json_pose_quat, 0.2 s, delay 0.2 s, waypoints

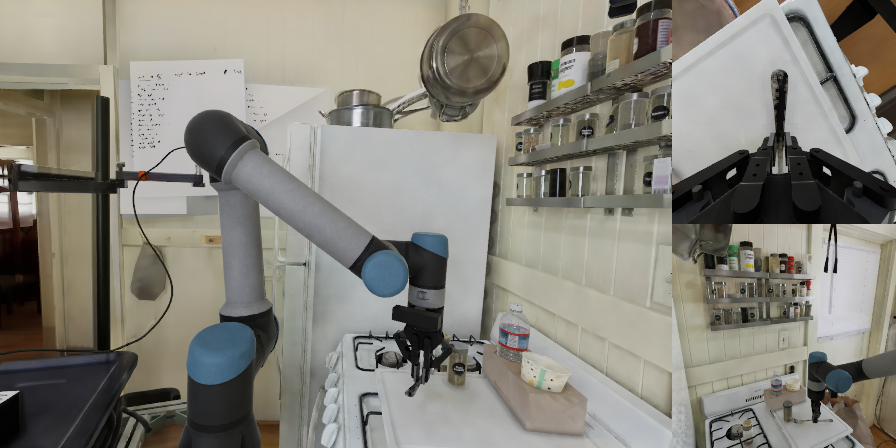R 407 16 130, 0 0 -100, -74 68 0, 10. Camera 71 -606 495, 21 97 -8, 98 -21 5
{"arm": {"position": [0.407, 0.016, 0.130], "rotation": [0.000, -0.401, 0.916, 0.001], "gripper": 0.010}}

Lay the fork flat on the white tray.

{"arm": {"position": [0.407, 0.017, 0.126], "rotation": [-0.003, -0.406, 0.914, 0.003], "gripper": 0.000}}
